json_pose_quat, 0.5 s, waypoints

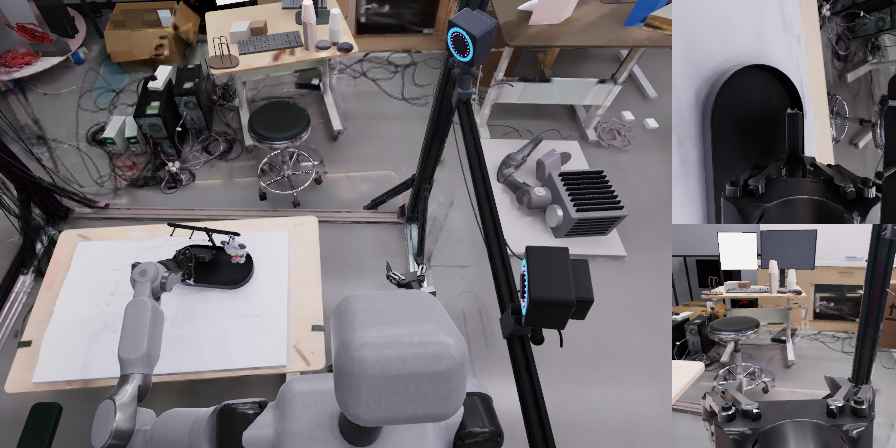R 535 -208 136, 95 15 -27, 16 -99 2, 88. L 603 476 101, 66 -11 -75, 73 -14 67, 15. Camera -107 46 1307, 56 -4 -83, -7 -100 0
{"right": {"position": [0.535, -0.208, 0.136], "rotation": [0.043, -0.794, -0.071, -0.603], "gripper": 0.088}, "left": {"position": [0.603, 0.476, 0.101], "rotation": [0.270, 0.718, 0.597, 0.233], "gripper": 0.015}}

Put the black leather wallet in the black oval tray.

{"left": {"position": [0.608, 0.477, 0.085], "rotation": [0.267, 0.717, 0.603, 0.226], "gripper": 0.032}}
